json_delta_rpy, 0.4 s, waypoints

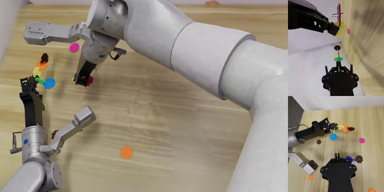R 401 122 101, -12 64 -76, 99 4 -12, 1. L 383 247 108, 93 36 -12, -17 11 -98, 1. Camera 142 -219 713, 32 25 -92, 8 -97 -23

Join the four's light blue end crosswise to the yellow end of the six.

{"right": {"position": {"x": -13.2, "y": 20.6, "z": 4.2}, "rotation": {"roll": 0.6, "pitch": 2.0, "yaw": -5.3}, "grip": 0.00}, "left": {"position": {"x": -0.1, "y": -0.1, "z": -1.1}, "rotation": {"roll": 0.7, "pitch": -0.1, "yaw": 0.5}, "grip": 0.00}}
